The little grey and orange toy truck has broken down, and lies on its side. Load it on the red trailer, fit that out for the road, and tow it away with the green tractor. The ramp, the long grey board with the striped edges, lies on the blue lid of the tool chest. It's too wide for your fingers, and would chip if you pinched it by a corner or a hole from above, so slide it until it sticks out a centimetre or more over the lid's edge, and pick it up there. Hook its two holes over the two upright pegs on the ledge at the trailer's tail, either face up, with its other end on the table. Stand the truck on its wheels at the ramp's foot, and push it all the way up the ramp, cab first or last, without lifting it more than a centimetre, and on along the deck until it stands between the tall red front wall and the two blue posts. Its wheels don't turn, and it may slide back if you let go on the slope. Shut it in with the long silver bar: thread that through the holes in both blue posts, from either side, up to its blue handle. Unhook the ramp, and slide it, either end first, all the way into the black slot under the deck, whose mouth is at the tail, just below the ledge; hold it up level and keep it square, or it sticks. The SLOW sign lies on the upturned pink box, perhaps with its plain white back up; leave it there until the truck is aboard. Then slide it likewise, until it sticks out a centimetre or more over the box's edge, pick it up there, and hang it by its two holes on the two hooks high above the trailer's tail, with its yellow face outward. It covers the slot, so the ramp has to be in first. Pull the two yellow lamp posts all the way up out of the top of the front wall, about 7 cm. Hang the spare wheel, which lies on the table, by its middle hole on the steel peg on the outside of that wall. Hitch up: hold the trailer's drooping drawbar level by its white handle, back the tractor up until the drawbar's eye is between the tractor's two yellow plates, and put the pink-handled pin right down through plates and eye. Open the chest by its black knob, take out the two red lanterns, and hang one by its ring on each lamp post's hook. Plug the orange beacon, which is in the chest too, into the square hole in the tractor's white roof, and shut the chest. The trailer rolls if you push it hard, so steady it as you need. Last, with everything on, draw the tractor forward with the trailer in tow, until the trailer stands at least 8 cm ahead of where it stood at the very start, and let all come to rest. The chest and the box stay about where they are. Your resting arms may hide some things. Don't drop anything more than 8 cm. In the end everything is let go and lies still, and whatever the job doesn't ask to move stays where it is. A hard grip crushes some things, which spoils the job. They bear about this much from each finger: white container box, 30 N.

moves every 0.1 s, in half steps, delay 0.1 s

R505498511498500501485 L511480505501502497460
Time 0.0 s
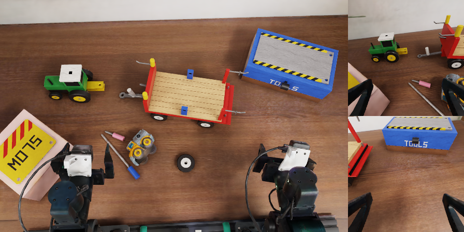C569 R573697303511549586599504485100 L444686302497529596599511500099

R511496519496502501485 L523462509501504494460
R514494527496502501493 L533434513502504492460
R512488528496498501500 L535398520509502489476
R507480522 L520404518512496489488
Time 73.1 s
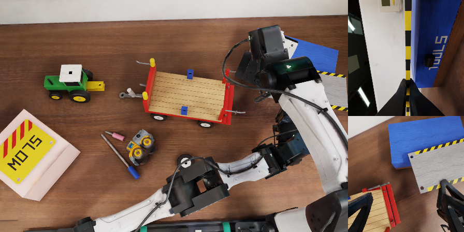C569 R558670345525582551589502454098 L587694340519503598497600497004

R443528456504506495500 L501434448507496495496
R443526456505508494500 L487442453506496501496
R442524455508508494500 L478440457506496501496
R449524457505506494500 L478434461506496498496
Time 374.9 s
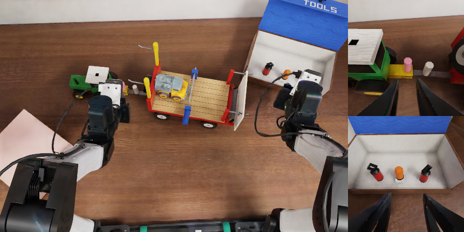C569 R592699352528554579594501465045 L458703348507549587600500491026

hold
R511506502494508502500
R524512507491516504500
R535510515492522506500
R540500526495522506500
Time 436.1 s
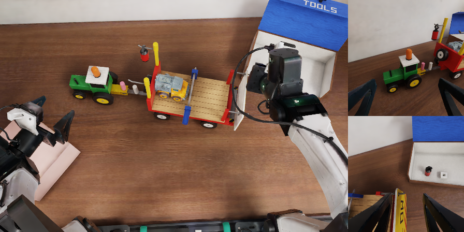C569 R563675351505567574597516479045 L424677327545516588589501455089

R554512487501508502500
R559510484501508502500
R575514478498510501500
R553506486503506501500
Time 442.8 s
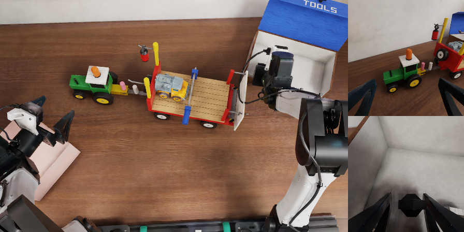C569 R579716378512565575599501483044 L424677327545516588589501455089

R502502499499500498492
R500500500500500500492
R500502500500500500492
R500502500500500500492
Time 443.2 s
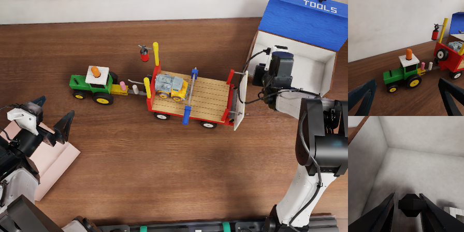C569 R579716378512565575599501483032 L424677327545516588589501455089

R500500500500500500492
R500500500500500500492
R500500500500500500492
R500498500500500500492
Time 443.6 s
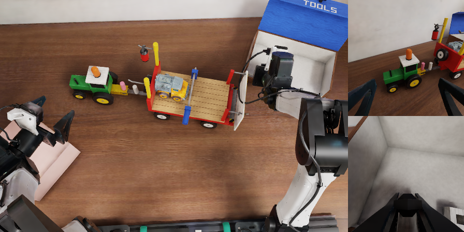C569 R579716378512565575599501483022 L424677327545516588589501455089

R500498500500500500492
R500498500500500500495
R500498500500500500495
R500498500500500500506
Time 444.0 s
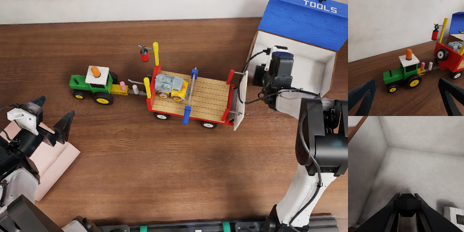C569 R579716378512565575599501483021 L424677327545516588589501455089

hold
hold
hold
R499474498 L517504503497506502494
R498448497 L533508509495514503494
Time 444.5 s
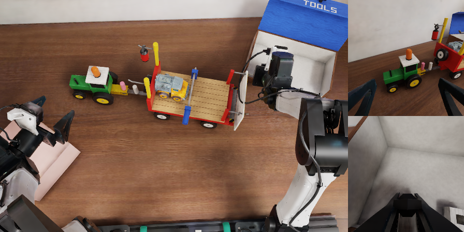C569 R579716378512566575599501483021 L424678327545517588589499455087

R495420489 L545506513496520508488
R493394486507500500500 L550498519502524513488
R491382494514498500500 L540492519503520515488
R488376493514500500500 L543498517503522515488
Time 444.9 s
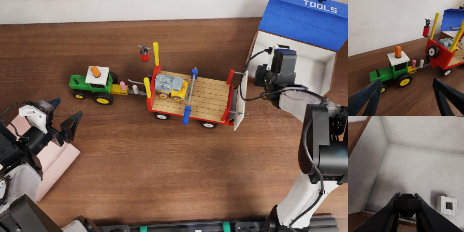C569 R579709374512569571599500483021 L432680328554521581584496445070

R487382487512500499500 L549504515503526515488
R488394489512500499500 L546504514503524515491
R489392495514500500500 L554514512503528515500
R489392495513500501500 L562522509503532515500
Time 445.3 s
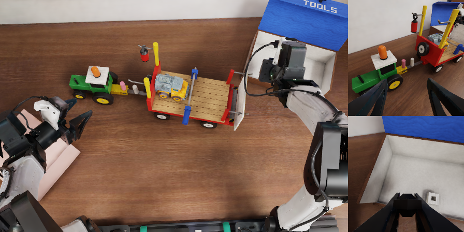C569 R578697372512569571599500484021 L441683329563526573576497435056

R491398497512500499500 L563526508505532514500
R496392505514500500500 L564528502506534515500
R502392511513500501500 L567528498506534515500
R505400511512500499500 L562526499507534514500
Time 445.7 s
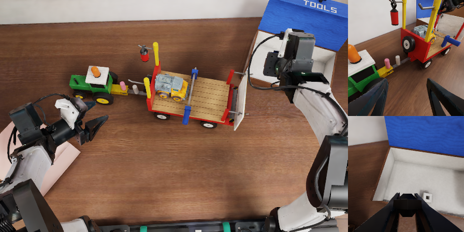C569 R579686371512569571599500484021 L452690327574531559563496423056

R510400515513500501500 L564526495509534513500
R515400514512500499500 L568528490508536512500
R516406513512500499500 L564526488507534510500
R515412514512498499500 L562530484507536510500
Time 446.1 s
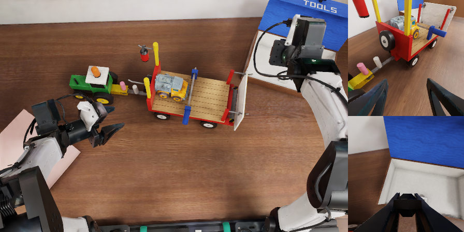C569 R581675374513568572598500483021 L464696324582535544548497413056

R512420511509496499500 L561532480508536509500
R512426511507496500500 L560532481510536508500
R502440506507488500500 L557536478509534506500
R491454501504478499500 L555542474509534506500
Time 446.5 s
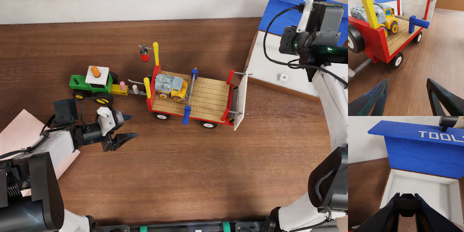C569 R583663375512566575599500484022 L473703319588538529532498405056

R482464495502472499500 L556548472508536504500
R457476483504468499500 L555550467507536503500
R433488473506466501500 L552548467507536503500
R430496465506470501500 L543536471508530502500
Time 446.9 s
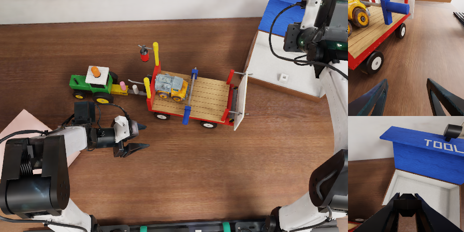C569 R581662374503567575600500496022 L482712313591541512514497401056

R419502456503472501500 L527518486510520500500
R408506454506472501500 L513504498509510499500
R407510452503474501500 L508498504506506498500
R409510448503476501500 L505498504
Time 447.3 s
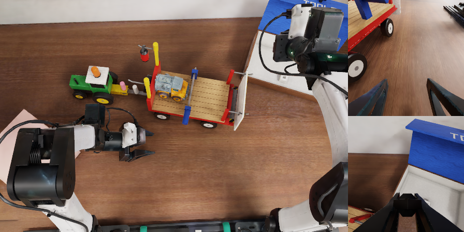C569 R569665369493566575600501509022 L484714310591541507508499400056

R412506446503478501500 L505498504
R412504442504478502500 L506498505
R435500455504484502500 L507498503
R436498452503484501500 L506496501
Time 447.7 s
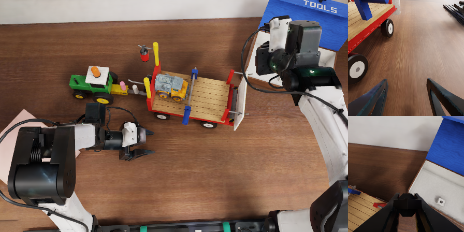C569 R558667363486566574598501518022 L485715311591541506506501400056

R431498448501484502500 L503496501
R418498440501482502500
R440496451501488502500
R443494452501488502500
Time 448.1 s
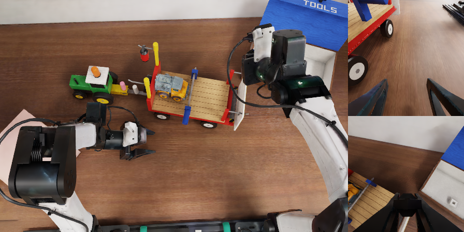C569 R546666356477565572596501529022 L485714311591541506506501400056

R438494448501488502500
R422494439501484502500
R445494451498490501500
R448492453498492501500
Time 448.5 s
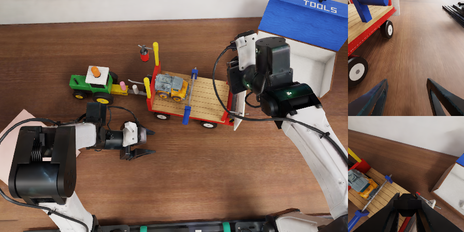C569 R535665350470565570592501538022 L485714311591540505506501400056

R444488453498490501500
R428478448501486502500
R449476460504490502500
R448476463505490504500
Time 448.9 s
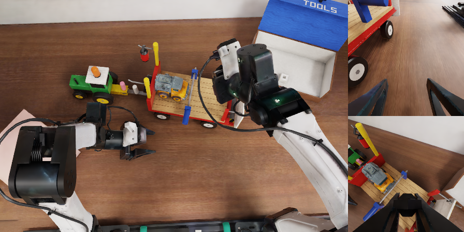C569 R525665343465567566589501546022 L485714311591540505506501400056

R441478460505490504500
R426482449505486504500
R447482461505490504500
R451492461505490504500
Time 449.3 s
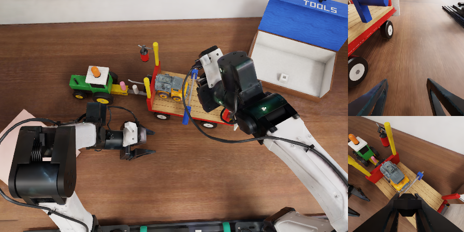C569 R514665338459567562584501553022 L485714311591540505506501400056

R447502458505488504500
R432512447502484503500
R454518454500490500500
R459524451500488500500
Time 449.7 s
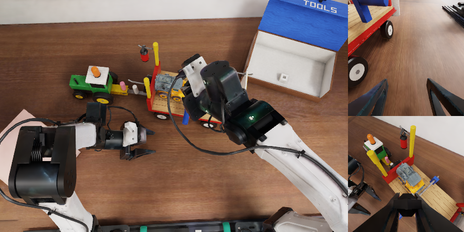C569 R506665333454565561580501560022 L485714311591540505506501400056

R457530444500486500500
R447536432497482499500
R461524447498486501500
R472532449501488502500
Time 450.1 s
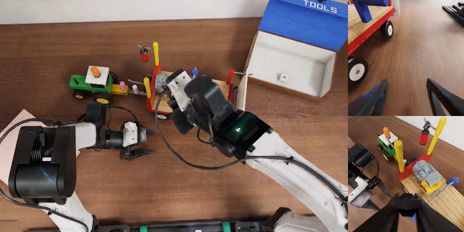C569 R496669325448565555573501568022 L485714311591540505506501400056

R476548444501488502500
R477556438497486499500
R493564447497490499500
R506570459
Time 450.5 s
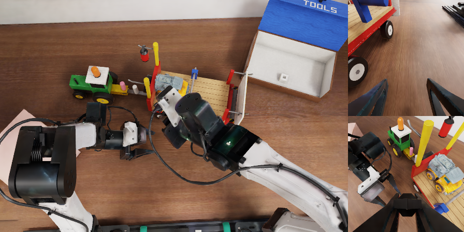C569 R492677319444565552568501573022 L485714311591540505506501400056

R511556466
R513560469
R514562474
R515554475
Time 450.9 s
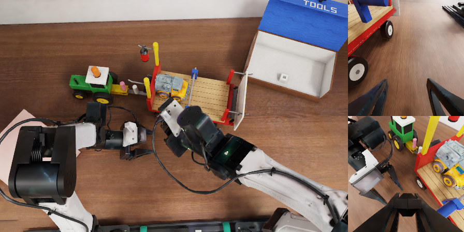C569 R494687316443564552568501574022 L485714311591540505506501400056

R517562476
R515566483
R520586484
R524600486493498493500
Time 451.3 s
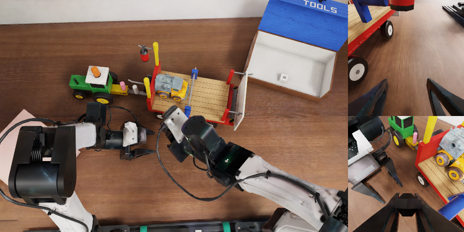C569 R495695315442562553568501574022 L485714311591540505506501400056

R524596486494498495500
R524588489495498493500
R521566485494498495500
R517556486494498495500
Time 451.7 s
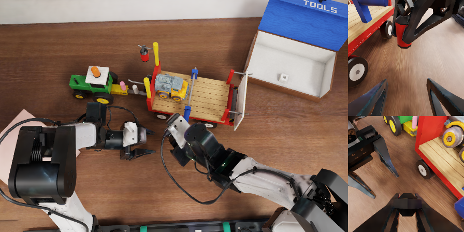C569 R497706315443563552568501573022 L485714311591540505506501400056

R514550488
R514544485
R518546483494498495500
R513540487
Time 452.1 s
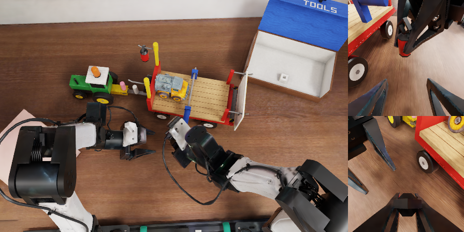C569 R498712315443563552568501573022 L485714311591540505506501400056

R513542487
R515544483495498496500
R513538484495498496500
R513536484
